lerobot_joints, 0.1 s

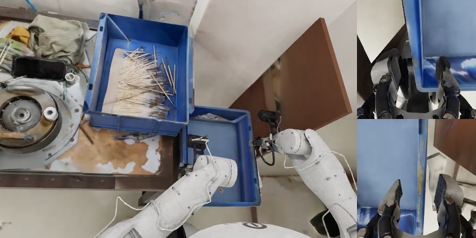R joints -64 -45 55 -83 -37 19 61, 436 -339 -39, 29 4 -96, 0 -100 -4, 53. L joints 68 -101 -40 -75 87 45 -81, 309 -52 -43, 17 1 -99, -10 -99 -3, 53. Camera 132 208 850, 39 -22 -89, -1 -97 24
{"right_j1.pos": -63.5, "right_j2.pos": -44.9, "right_j3.pos": 55.5, "right_j4.pos": -82.8, "right_j5.pos": -36.6, "right_j6.pos": 18.5, "right_j7.pos": 60.6, "right_grip.pos": 44, "left_j1.pos": 68.2, "left_j2.pos": -100.6, "left_j3.pos": -39.5, "left_j4.pos": -74.8, "left_j5.pos": 86.8, "left_j6.pos": 44.6, "left_j7.pos": -81.2, "left_grip.pos": 44}

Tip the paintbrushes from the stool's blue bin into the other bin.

{"right_j1.pos": -63.8, "right_j2.pos": -43.6, "right_j3.pos": 56.2, "right_j4.pos": -85.1, "right_j5.pos": -36.3, "right_j6.pos": 19.2, "right_j7.pos": 61.6, "right_grip.pos": 45, "left_j1.pos": 68.4, "left_j2.pos": -100.1, "left_j3.pos": -39.1, "left_j4.pos": -77.6, "left_j5.pos": 88.5, "left_j6.pos": 44.4, "left_j7.pos": -82.8, "left_grip.pos": 45}
